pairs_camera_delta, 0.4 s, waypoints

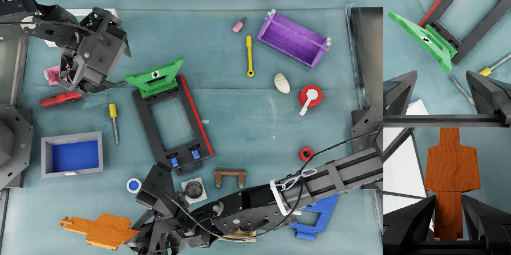R -111 206 637, -80 31 52, 28 -56 78, 29. L -143 -117 655, 44 23 87, -44 90 -1, 59. Camera 783, 0 -26 -97

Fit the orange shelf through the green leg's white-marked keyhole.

R: position x=+30 y=-16 z=-22 rotation rx=-19.6 ry=-1.6 rz=+3.7 grip=-29 | L: position x=+17 y=-19 z=+1 rotation rx=-1.3 ry=+3.1 rz=-7.8 grip=+1
